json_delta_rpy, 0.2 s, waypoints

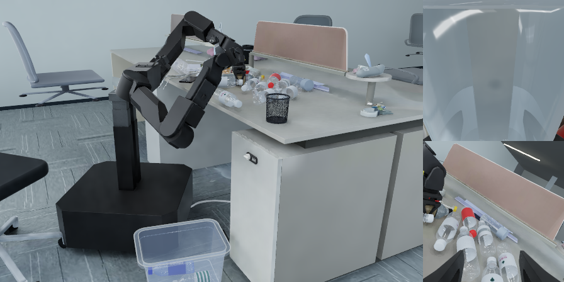R 445 -135 962, 45 89 9, 77 -44 45, 50. L 453 296 767, 8 1 -100, -15 99 0, 54. Camera 528 -1825 1189, -10 93 -34, 99 11 0

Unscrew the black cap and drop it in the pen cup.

{"right": {"position": {"x": 0.0, "y": 0.7, "z": 0.1}, "rotation": {"roll": 0.1, "pitch": 0.0, "yaw": -0.2}, "grip": 0.49}, "left": {"position": {"x": 1.4, "y": 1.2, "z": 5.8}, "rotation": {"roll": 0.0, "pitch": 0.0, "yaw": 0.1}, "grip": 0.44}}
